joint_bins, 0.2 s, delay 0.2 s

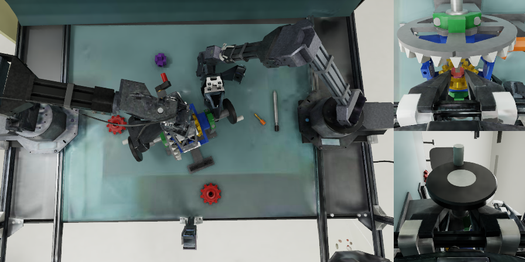R joints -27 51 0 68 118 126, 5 -84 90, -98 -12 14, 14 2 99, 25. L joints -6 17 -1 4 67 150, -37 8 134, 4 -13 -99, 93 36 -1, 21. Camera -161 -10 797, 16 -2 -99, -2 -100 2

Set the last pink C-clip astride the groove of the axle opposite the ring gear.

128 128 128 128 128 128 107 128 128 130 128 126 128 46
